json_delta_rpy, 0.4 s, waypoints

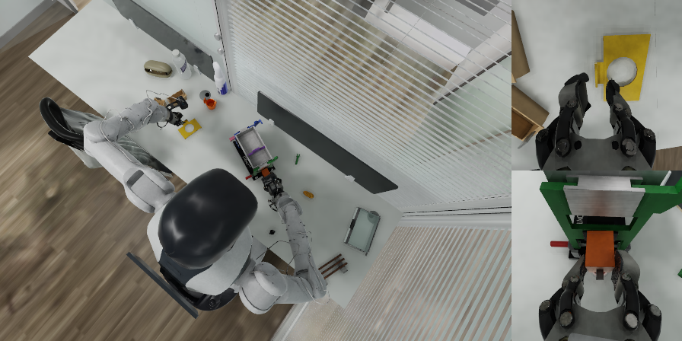R 371 3 82, 35 82 -46, 93 -38 5, 39. L 316 593 52, 36 -9 -93, -23 -97 0, 24. Camera 139 -96 1312, 17 13 -98, 63 -77 1

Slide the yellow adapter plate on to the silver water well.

{"right": {"rotation": {"roll": 0.1, "pitch": 0.0, "yaw": 0.0}, "grip": 0.00}, "left": {"position": {"x": 13.9, "y": -1.1, "z": -27.0}, "rotation": {"roll": -0.2, "pitch": -0.4, "yaw": 0.5}}}
